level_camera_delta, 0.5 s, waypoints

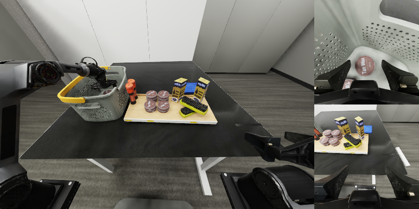R 308 237 124, -1 63 78, 100 -1 2, 106. L -383 380 587, -29 80 52, 88 1 47, 90. Camera 439, -1 68 73, 100 1 0

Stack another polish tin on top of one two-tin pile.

R500500500 L494535499500500500501
